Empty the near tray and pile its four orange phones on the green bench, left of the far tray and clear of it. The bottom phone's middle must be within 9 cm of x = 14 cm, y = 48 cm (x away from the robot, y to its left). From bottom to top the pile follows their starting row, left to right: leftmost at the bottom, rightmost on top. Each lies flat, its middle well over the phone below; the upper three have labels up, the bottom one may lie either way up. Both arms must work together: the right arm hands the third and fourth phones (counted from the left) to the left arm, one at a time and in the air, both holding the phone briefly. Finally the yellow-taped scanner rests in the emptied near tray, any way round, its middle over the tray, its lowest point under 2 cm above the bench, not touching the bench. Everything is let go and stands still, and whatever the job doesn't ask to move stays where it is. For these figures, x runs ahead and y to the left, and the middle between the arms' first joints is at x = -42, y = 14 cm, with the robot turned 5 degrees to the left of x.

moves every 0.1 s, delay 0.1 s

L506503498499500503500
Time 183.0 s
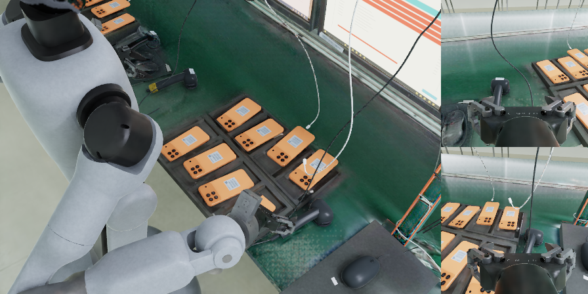C550 R540724388553557562577499436102e416686309 L444728526577558525532497405102e321677446

L512507497498499506500
L524509493498500509500e494497554
L531513490497500512500e484465605
L526512488497501510500
L522517485496500512500e512458610
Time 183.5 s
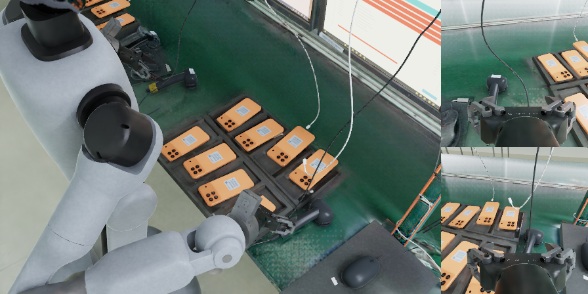C550 R540724388553557562577499436102e416686309 L453732525568569524535498406102e320673470

L525519484496499514500e535468613
L522514487498500512500
L519511483498499509500
L518515476496496509500e552499559
L514511479497497507500e544497546
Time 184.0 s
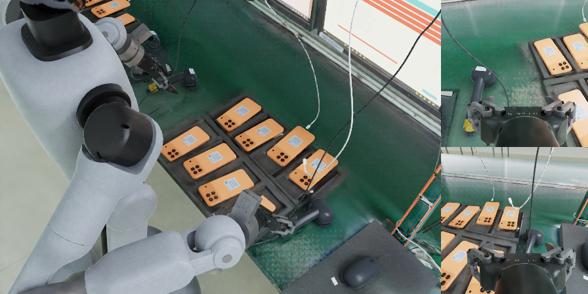C550 R540724388553557562577499436102e416686309 L464741514551584520540498408102e336668512

L506509480498496507495
L506511470497493506495
L509509466496494504500e529549493
L507507464496494503494e530535497
L504507466498493503495
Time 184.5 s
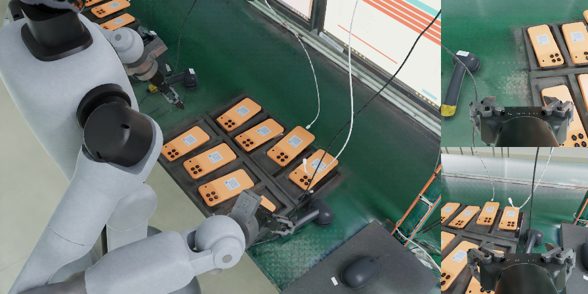C550 R540724388553557562577499436102e416686309 L466745504540589522550499413097e352681518

L504508459497493503500
L503504475498496502500e522516500
L504506476497497502500e540478542
L503509474498495503500
L501511471499495504500
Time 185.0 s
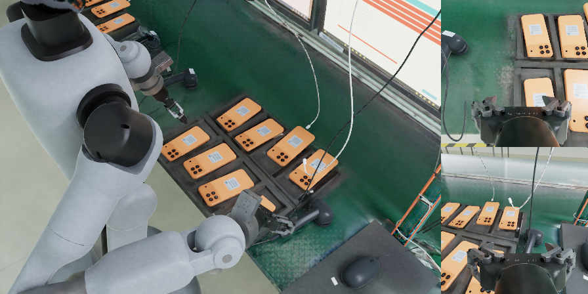C550 R540724388553557562577499436102e416686309 L468749488534592521559497419093e369688522

L499508483500497503500e564461538
L500509488501499503500e550474521
L501511487500499503500
L502510487
L501508490e528493503
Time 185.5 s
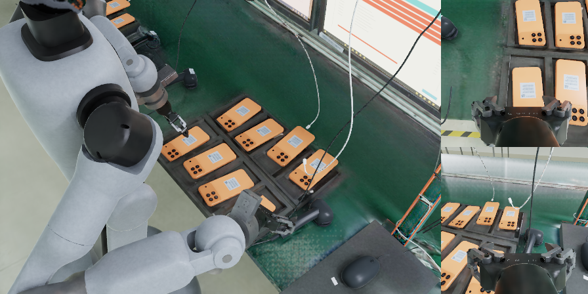C550 R540724388553557562577499436102e416686309 L468754477528594521563499422093e396675536

L501506492500499501500e526492503
L502505494
L502504495
L501504496500499501500
L500504495e519491502
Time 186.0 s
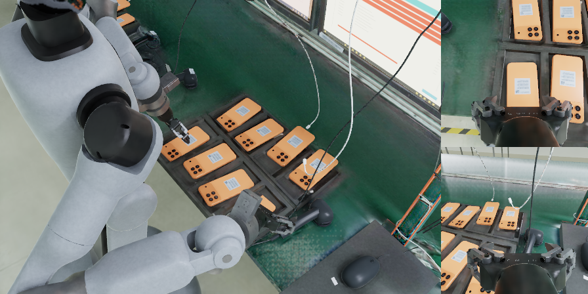C550 R540724388553557562577499436102e416686309 L469756474527594521564499423093e404673537

L501504496e520489502
L502503497
L501502498
Le505496501
Le504496501
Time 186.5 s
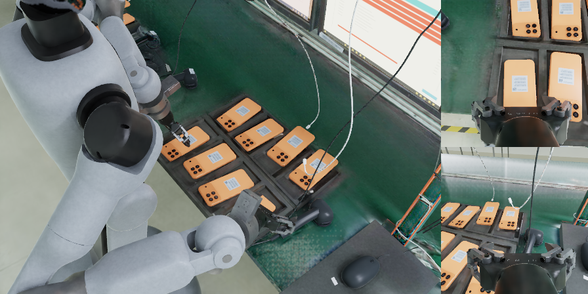C550 R540724388553557562577499436102e416686309 L469757472526594521564499423093e410671537

hold
hold
hold
L501508501
L502516502499500499500
L500519503
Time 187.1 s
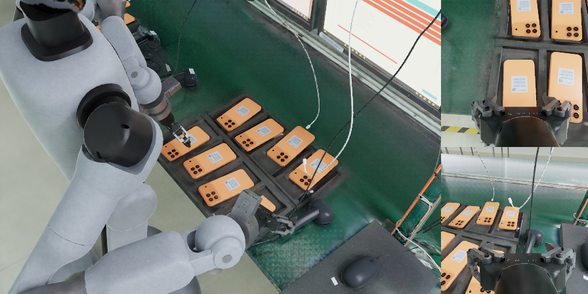C550 R540724388553557562577499436102e416686309 L470759472527594521564499423093e411670537

L498517503e505496501
L499513501e511493501
L501509502
L500505501500500500460
L500502501500500500460
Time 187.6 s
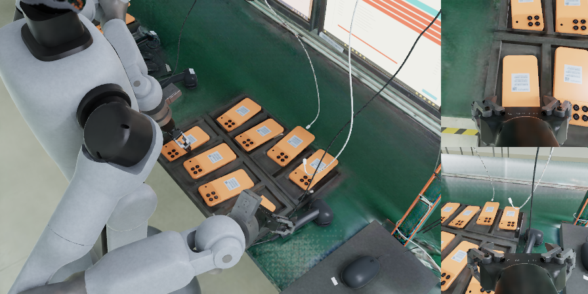C550 R540724388553557562577499436102e416686309 L470766473527594521564498423089e412670537

L499500500500500500460
L498500501501499500460
L498500501501499500460
L499501500500500500460
L499490500
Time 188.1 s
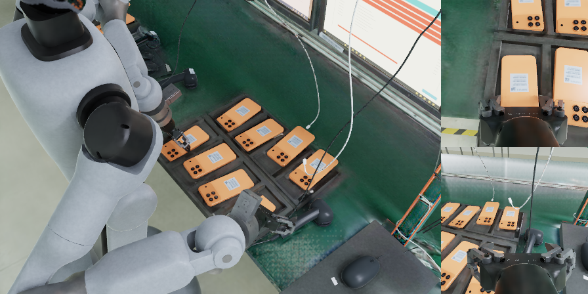C550 R540724388553557562577499436102e416686309 L470766473528594521564498424077e413668538

L499478500
L507459506e504473509
L514448512e502463512
L514464510
L507486502
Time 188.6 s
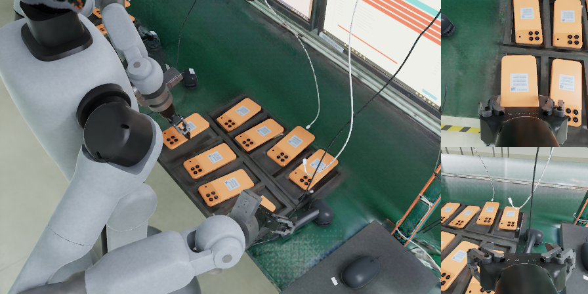C550 R540724388553557562577499436102e416686309 L471752476526594521565499424077e413661540

L500498499
hold
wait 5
L506499507
L511499515500501500490
L517500526
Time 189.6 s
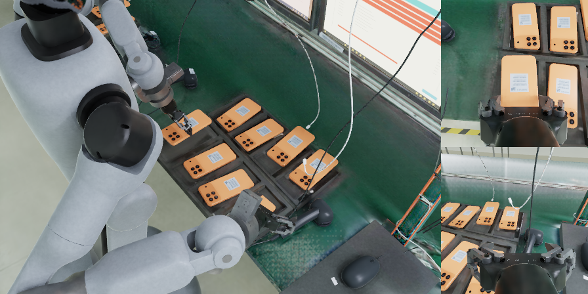C550 R540724388553557562577499436102e416686309 L473749477527594520564498423077e412658541

L520500531501501500490e490478506
L521500534e492478506
L521500535501501500490
L520501535500501500490
L521500535500501500490
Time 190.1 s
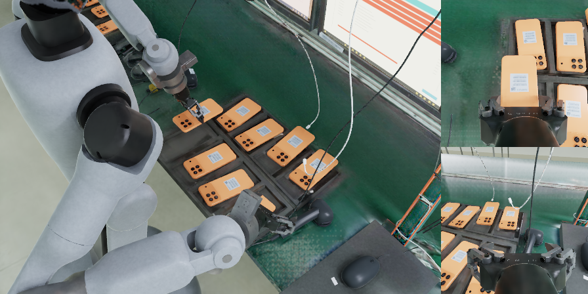C550 R540724388553557562577499436102e416686309 L482749491528594519561498421077e407650544

L514500523
L514500523501500500490
L517500526
L522499535501501500490
L514499524
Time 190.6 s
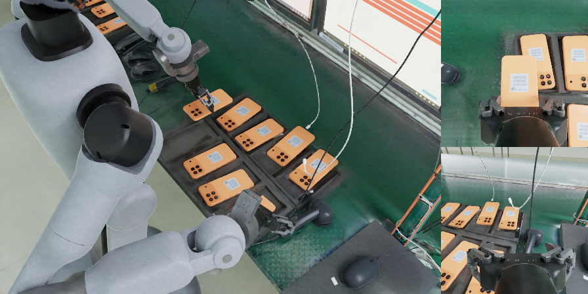C550 R540724388553557562577499436102e416686309 L490749504528594519559499419077e404647544

L513499524
L517500527500501500490
L522499536
L514499524e498504500
L513500524500500500490e498505500
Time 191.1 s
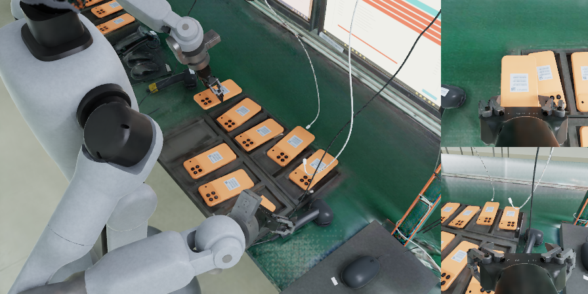C550 R540724388553557562577499436102e416686309 L498749517528594519557499418077e403645545

L515503527499502500490
L519503538
L512501525
L511504524501500500490
L512509527
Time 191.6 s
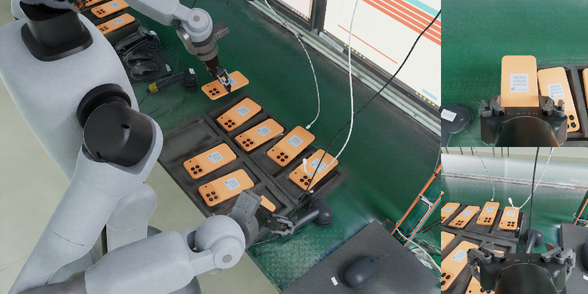C550 R540724388553557562577499436102e416686309 L505750528529594518556499417077e404646545

L512511537501501500490
L509515537
L508518535
L506517533500500501490
L503512524e510495499
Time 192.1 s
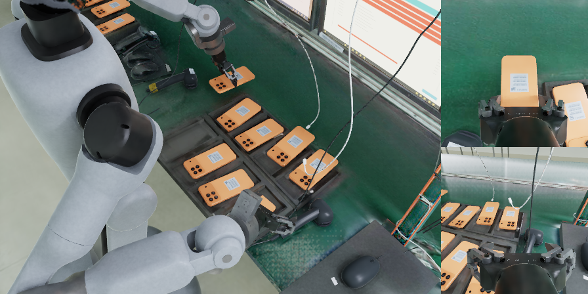C550 R540724388553557562577499436102e416686309 L511756543530594517553499415077e407647544

L502513517e510494499
L503515511
L501515511
L500513510
L500511508
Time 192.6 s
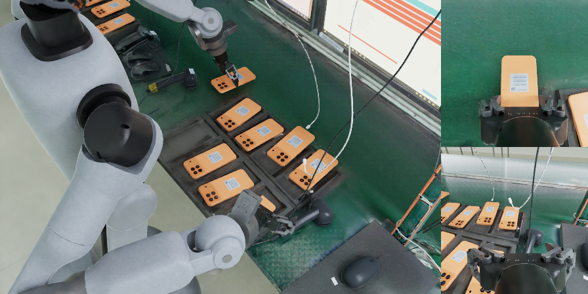C550 R540724388553557562577499436102e416686309 L512763550529594518553499415077e411647543

L501509506e509494499
L500507505e510491499
L500505506
L500505506
L501506505
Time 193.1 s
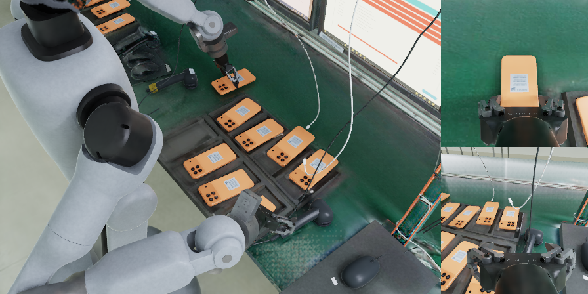C550 R540724388553557562577499436102e416686309 L513766552529594518553499415077e414646543

L501506504
L500504503e506494499
L499502502e505493500
L500500502
hold
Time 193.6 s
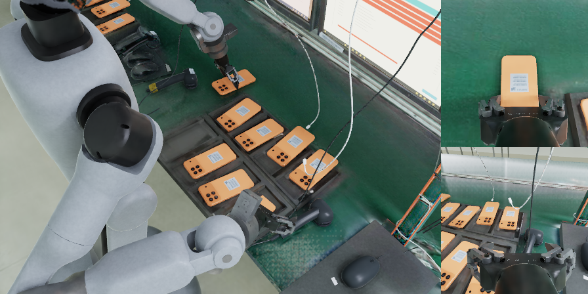C550 R540724388553557562577499436102e416686309 L513768553529594518553500415077e416645543

hold
hold
L500500501500500500518
L500500500500500500518
L500500500500500500516
L499501500500500500506
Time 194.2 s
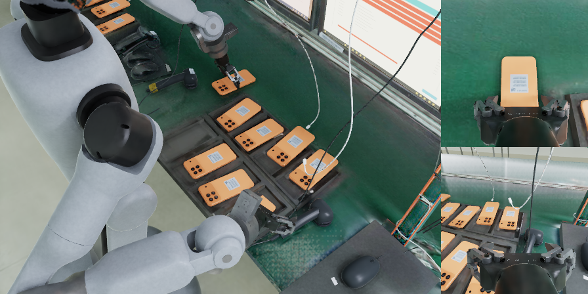C550 R540724388553557562577499436102e416686309 L513767553529594518553500415093e416644543

hold
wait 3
L499488500
L499475500
L499467480
L497467458
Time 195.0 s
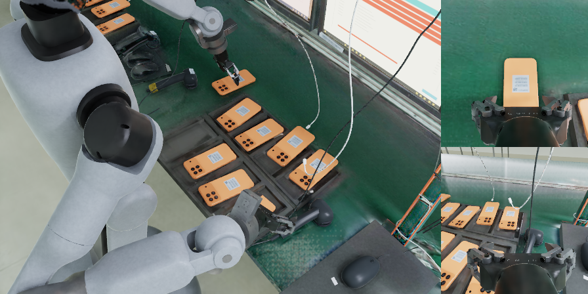C550 R540724388553557562577499436102e416686309 L512760553529594519555501416093e414642544

L496477449499502500496
L496483456
L494487462
L497491476
L496496475
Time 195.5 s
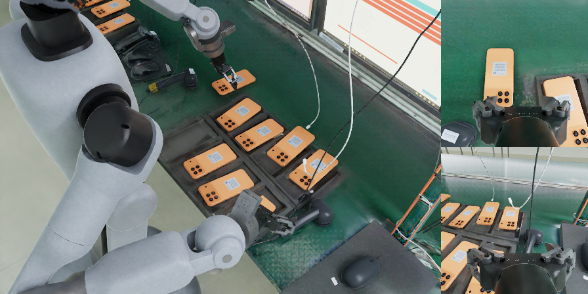C550 R540724388553557562577499436102e416686309 L509752533529594518553500415090e411639544

L493498470
L492498459
L495499471
L495499473
L493499470
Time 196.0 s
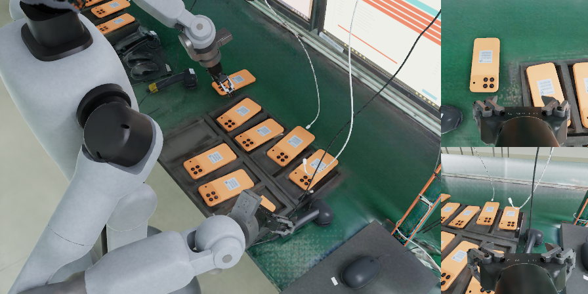C550 R540724388553557562577499436102e416686309 L506751521529594519554500416090e413639544

L492500459
L494500471
L494499472
L493499469
L492499459e509514497
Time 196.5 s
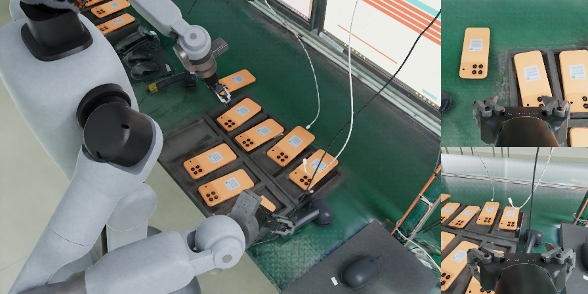C550 R540724388553557562577499436102e416686309 L503751505529594519554500416090e417641543

L494500473e504512498
L495499473
L494499470
L491499459
L493500473
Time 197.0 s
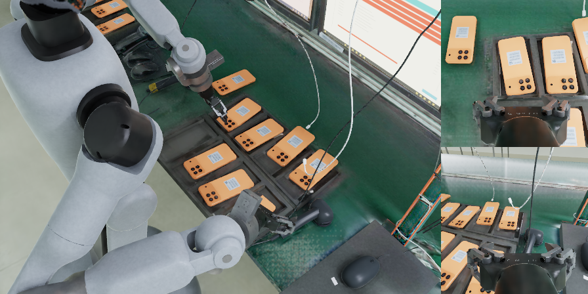C550 R540724388553557562577499436102e416686309 L500751492529594519554500416090e422645541

L494499474
L493499470
L491499460
L494500474
L494500475499501500500
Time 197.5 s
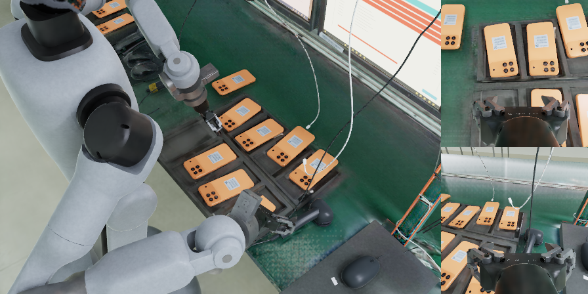C550 R540724388553557562577499436102e416686309 L496751475529594518553500415090e433649536

L494501470e524500488
L492501463e530499484
L493501477
L495505484
L495509484e519496489
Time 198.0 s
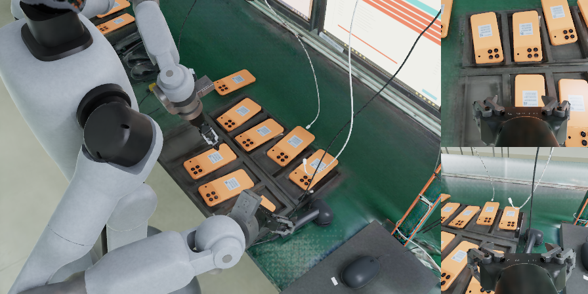C550 R540724388553557562577499436102e416686309 L493752463529594517553499415090e443650531

L495509485e520493488
L498506490
L498505492
L498505493e512493492
L498504495e512490493
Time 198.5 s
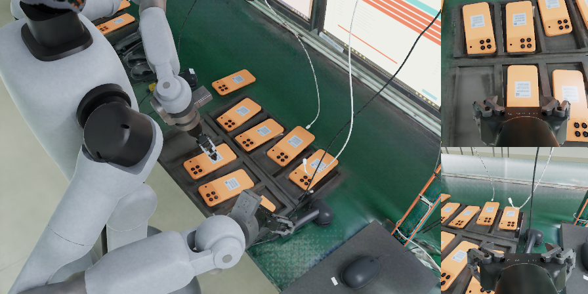C550 R540724388553557562577499436102e416686309 L491756456529594517553499415090e449650526

L500503497
L499503496
L499504495
L499503496
L499502498e505495497
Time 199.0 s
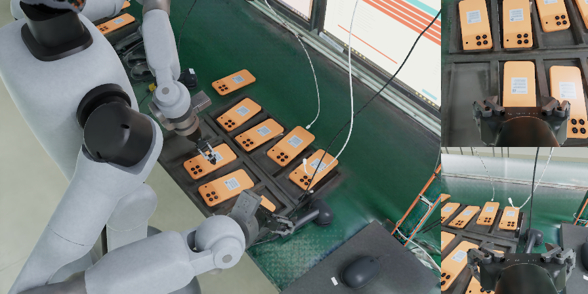C550 R540724388553557562577499436102e416686309 L491757454529594517553499415090e453649524

Le504494498
hold
hold
hold
L501507501500501499500
L501515500
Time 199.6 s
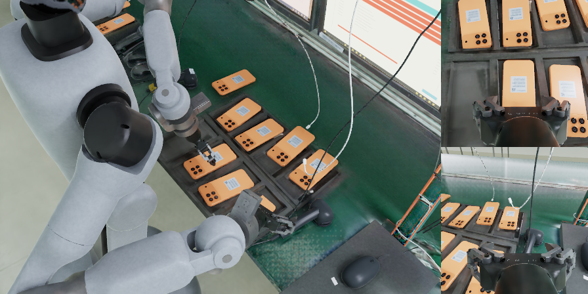C550 R540724388553557562577499436102e416686309 L491758454529594517553499415090e454648523

L499518500
L500516500
L500512500
L500509500
L500505499499500500460
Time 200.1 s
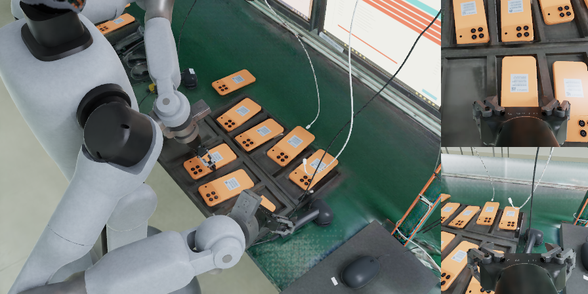C550 R540724388553557562577499436102e416686309 L491765454530594517552499415090e454652522

L500502500499500500460e497504502
L500500500500500500460
L500500500500500500460
L500500500500500500460
L500500500500500500460
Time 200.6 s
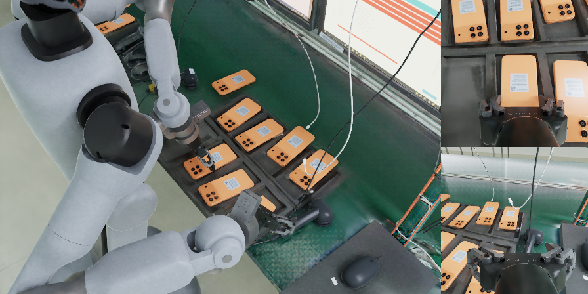C550 R540724388553557562577499436102e416686309 L491765454530594516552498415077e454652522

L500489500
L500478500
L507460505
L511449511
L510465509
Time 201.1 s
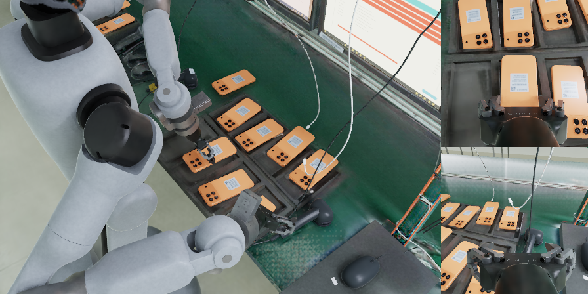C550 R540724388553557562577499436102e416686309 L492755456529594517553499415077e452647524

L504487501
L498500498
hold
hold
R499502503499500501500 L501500508
R497505506498501502500 L503500516
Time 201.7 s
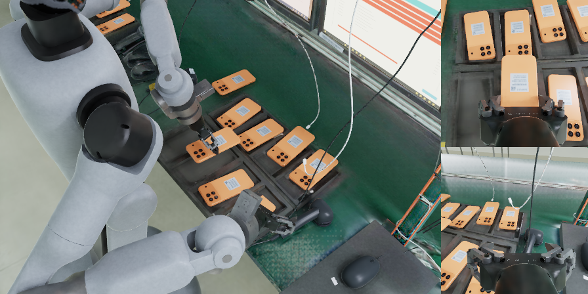C550 R539725388553558562576499435102e417685308 L494749458530594516552498415077e448642528

R495507511496501503500 L506499528
R493508515496501504500e515495486 L508499534
R493507517496501504500e525484472 L509499537
R489512518494501505500 L509499536
R487514519494500506500 L510499537
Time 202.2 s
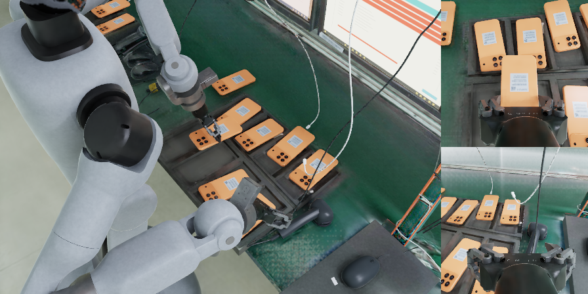C550 R538729394552566554572500431102e429681300 L497749473529594516552498414077e438638535

R484516520493499507500e577458456 L510499539
R486515518493500506500e577470472 L510499539e474502512
R485514519493500506500 L510499539e474504510
R486512519494501506500 L510499537501498500490
R487509519495501505500e560500504 L511498537
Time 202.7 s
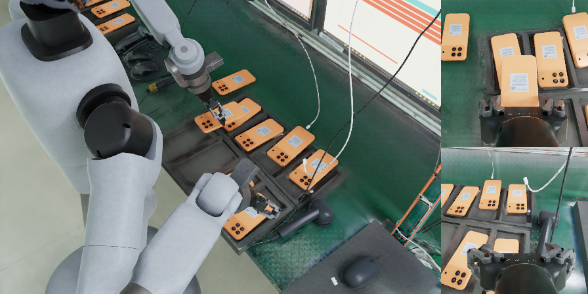C550 R532736401546577545570501429102e458669287 L500750490529594516552499415077e426637540

R487509518495502505500e555505509 L512497538
R487509517495502505500 L510499541e479502506
R486508518496502505495 L510499540e480504505
R485507517497503505495e532523521 L510499539
R486508516496504505500e528525523 L511498539
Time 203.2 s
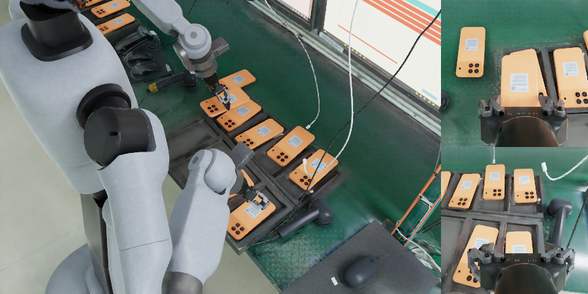C550 R525742408539585536566501425100e479676293 L504750507528594517552499415077e417636543

R486508514496504505495 L511499540
R484507516497505506500 L509501540
R483507514497505506500e511530527 L508503540
R484507515497505505500e515523527 L508504541e492506501
R484507513497505505500 L507506541e494507501
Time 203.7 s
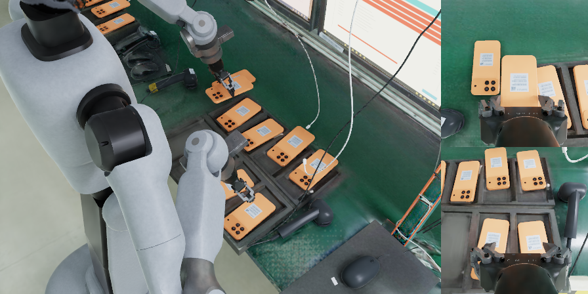C550 R517746414533591525558501419095e489689305 L508751525529594517552499415077e413636544

R482507514498505506500 L506507539
R483509513498504505495e578469526 L507509539
R490510509495502502495e579462531 L505511539
R490510509496501502500 L504511536
R495505507 L503506524
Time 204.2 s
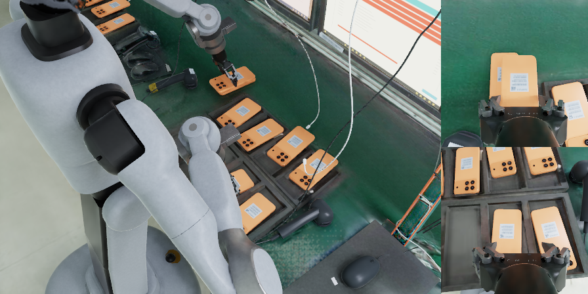C550 R508750420526595519551503414091e512685318 L511755543529594517552499415077e412638544

R493506506498501501500e524489521 L503509516
R492507506e525489523 L503513511e511500498
R495506507 L501514510e512499498
R494505506 L502510511
R495504505499500501500e510496513 L503507509
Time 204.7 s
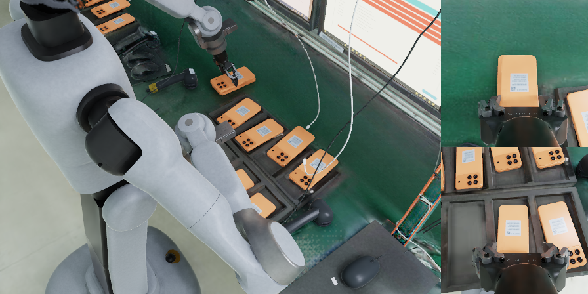C550 R503754423525596516550502413090e522682328 L512761550529594517553499415077e415639543

R497503504e511494512 L502506507
R499502504 L502505505
R497503504 L502504505e509496498
R497503503500501501500 L502505505e509495498
R497503503e510493511 L502504507
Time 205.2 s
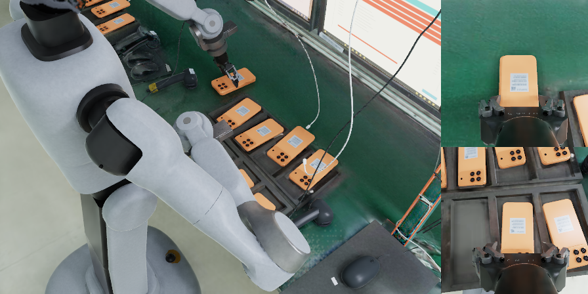C550 R502755425524596515550501413090e525681332 L512765551529594517553499415077e417639543

R497502502e513489512 L502502506
R501500502 L502501503
L501500501
L502499501
L501499502
